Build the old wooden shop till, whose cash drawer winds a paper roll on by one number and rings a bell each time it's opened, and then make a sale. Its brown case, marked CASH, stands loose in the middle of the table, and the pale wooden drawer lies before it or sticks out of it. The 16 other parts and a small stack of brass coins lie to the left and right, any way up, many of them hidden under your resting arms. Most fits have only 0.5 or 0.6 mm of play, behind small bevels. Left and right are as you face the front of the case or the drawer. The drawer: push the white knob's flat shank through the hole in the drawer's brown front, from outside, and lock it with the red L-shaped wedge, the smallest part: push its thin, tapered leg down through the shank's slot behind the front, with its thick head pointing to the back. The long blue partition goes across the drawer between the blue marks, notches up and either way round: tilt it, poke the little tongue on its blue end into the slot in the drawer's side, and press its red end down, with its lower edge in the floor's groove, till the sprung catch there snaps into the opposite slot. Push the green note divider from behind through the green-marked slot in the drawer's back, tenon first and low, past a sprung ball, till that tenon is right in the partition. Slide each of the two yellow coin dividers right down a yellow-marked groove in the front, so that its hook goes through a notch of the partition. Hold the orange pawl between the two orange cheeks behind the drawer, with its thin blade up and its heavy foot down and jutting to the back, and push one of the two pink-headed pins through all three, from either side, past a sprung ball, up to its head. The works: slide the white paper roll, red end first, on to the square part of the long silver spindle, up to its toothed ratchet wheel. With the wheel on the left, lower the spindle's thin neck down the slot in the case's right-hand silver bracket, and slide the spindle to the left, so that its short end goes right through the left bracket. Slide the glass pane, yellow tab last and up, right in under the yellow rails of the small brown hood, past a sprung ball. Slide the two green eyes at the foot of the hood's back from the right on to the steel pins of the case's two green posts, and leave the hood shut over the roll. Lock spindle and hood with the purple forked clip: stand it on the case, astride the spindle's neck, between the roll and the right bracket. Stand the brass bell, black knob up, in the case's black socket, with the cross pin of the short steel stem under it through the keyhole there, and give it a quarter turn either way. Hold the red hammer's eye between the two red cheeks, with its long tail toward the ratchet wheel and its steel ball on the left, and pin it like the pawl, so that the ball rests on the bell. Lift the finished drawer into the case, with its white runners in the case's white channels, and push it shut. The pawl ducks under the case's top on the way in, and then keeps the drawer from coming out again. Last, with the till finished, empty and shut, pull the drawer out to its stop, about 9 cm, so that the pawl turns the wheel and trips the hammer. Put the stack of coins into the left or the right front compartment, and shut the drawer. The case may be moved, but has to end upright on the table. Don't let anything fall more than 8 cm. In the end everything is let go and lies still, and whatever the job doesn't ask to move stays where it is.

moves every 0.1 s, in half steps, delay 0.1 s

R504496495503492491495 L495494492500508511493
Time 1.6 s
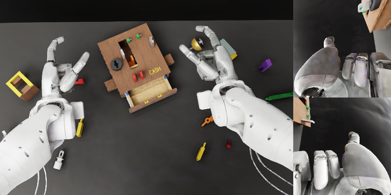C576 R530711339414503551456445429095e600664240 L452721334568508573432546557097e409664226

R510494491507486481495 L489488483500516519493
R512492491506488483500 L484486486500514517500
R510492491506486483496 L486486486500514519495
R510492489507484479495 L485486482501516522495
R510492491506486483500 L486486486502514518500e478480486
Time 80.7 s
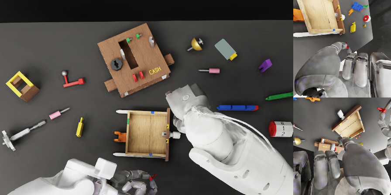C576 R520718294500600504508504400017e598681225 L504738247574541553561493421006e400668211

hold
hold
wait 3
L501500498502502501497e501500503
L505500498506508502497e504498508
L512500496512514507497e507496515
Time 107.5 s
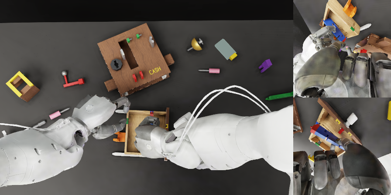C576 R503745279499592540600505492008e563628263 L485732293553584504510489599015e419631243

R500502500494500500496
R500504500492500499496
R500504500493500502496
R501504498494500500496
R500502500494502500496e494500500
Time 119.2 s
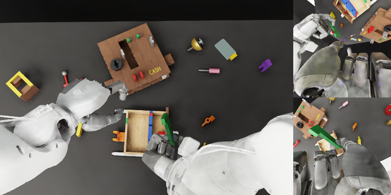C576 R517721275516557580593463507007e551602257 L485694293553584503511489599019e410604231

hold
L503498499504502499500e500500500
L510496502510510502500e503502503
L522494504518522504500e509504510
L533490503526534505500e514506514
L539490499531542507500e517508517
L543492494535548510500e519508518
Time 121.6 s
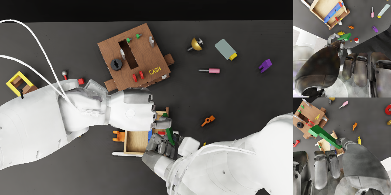C576 R517721275516557580593463508007e551602257 L507698284542590515590456509019e423612242

L508512501e491522501
L506512502e487526502
L503514503
L506512502
L506512502
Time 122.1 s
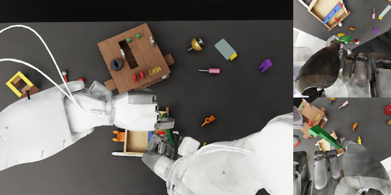C576 R517721275516557580593463508007e551602257 L508702285541590515590457510019e423616243

L506508502
L506506502e492518499
L504508501e490520498
L500510500
L503506503
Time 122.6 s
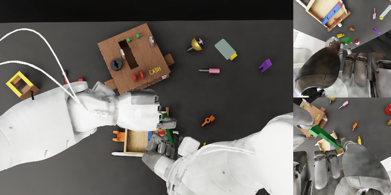C576 R517721275516557580593463508007e551602257 L510704285541590515590457510019e423620244

L503506503
L504506501
L504504501
L504504501
L504506501e492514499
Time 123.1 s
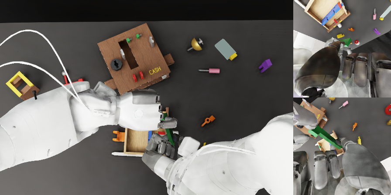C576 R517721275516557580593463508007e551602257 L510706285541590515590457510019e424621244

L504506501e492516499
L500508500
L502506501
L504506501
L504506501
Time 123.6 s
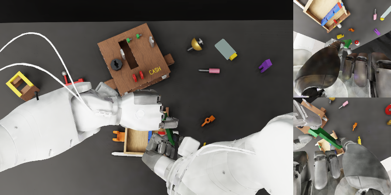C576 R517721275516557580593463508007e551602257 L511707286541590515590457510019e423624245

L502502501500498500480
L502500501500498500480
hold
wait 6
R501500498500500500516
R501500498500500500516
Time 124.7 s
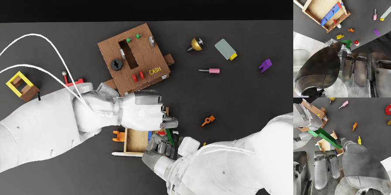C576 R516721275516557580593463508008e551602257 L512708286541590515590457511008e424624245

R500500500500500500509
hold
hold
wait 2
R497486480
R493472461
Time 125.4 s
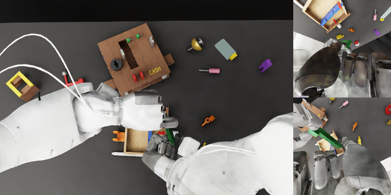C576 R516720274516557580593463508018e551602257 L512708286541590515590457511008e424624245

R493480478e523496502
R497494497e521506506
hold
hold
hold
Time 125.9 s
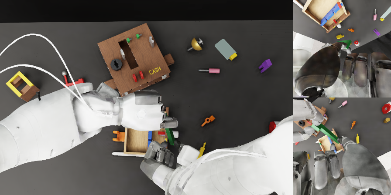C576 R516717270516557580593463507018e554601257 L512708286541590515590457511008e423624244

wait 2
L489504502499492497496
L477508505496484494496
L473512505495480496496
L480508503497484497496
L480508503497486497496
L477510505497482497496
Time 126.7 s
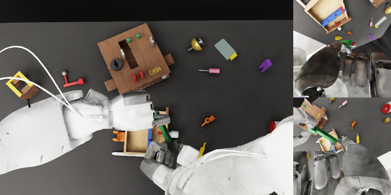C576 R515717270516557580593463507018e554601257 L506710287542589518586454524008e419625243

L475512506496480494496
L480508503497486497496
L480508501497486497496
L477508505498482495496e474514484
L473512503496480494496
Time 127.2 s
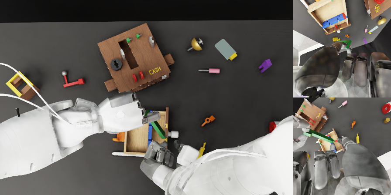C576 R516717270516557580593463508018e554601257 L500712288543588523578452539008e414627240

L480510503497484497496
L480508503497486497496
L477510505495482496496
L475512504495480496496
L480510501495486496496
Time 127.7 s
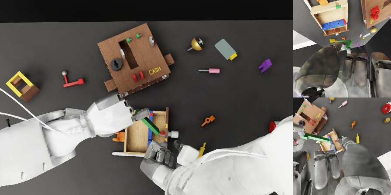C576 R516717270516557580593463508018e554601257 L494715290542587527569450553008e409630236

L480510503495486496496
L477512505495482496496
L475514504493482495496
L480512501495486496496
L480512501495486496496
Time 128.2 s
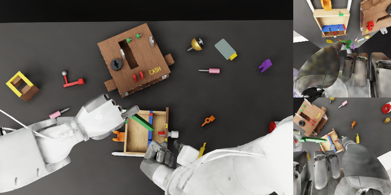C576 R516717270516557580593463508018e554601257 L488718291541586529558451565008e405632233

L478514503493484495496
L476516502491482495496
L478514501493484495496
L480514501492486497496
L480516503491486497496
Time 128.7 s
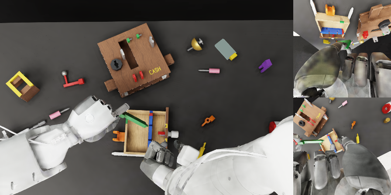C576 R516717270516557580593463508018e554601257 L482721292540587530545453576008e403635231

L478518503491484495496
L478516503491484495496
L480516503491486497496
L480516503491486497496
L478518503491486495496
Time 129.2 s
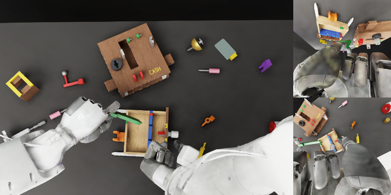C576 R516717270516557580593463508018e554601257 L476726293540587528532458585008e401637229

L478518503491486495496
L478516501491486497496
L478516501491486497496
L478518503491484495496
L478518503491486495496
